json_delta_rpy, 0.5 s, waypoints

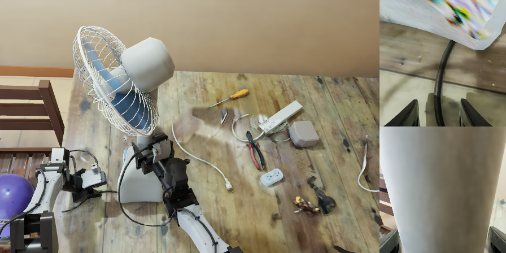R 531 -26 289, 89 46 -5, 46 -89 -3, 75. L 485 141 32, 12 -63 -77, -98 -21 2, 35. Camera -4 -3 1152, 56 -16 -81, -8 -99 13

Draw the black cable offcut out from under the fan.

{"right": {"position": {"x": 1.5, "y": 0.8, "z": -1.1}, "rotation": {"roll": -0.1, "pitch": 0.0, "yaw": -1.0}, "grip": 0.77}, "left": {"position": {"x": 1.0, "y": 0.8, "z": 3.9}, "rotation": {"roll": 1.2, "pitch": -0.8, "yaw": 0.4}, "grip": 0.35}}
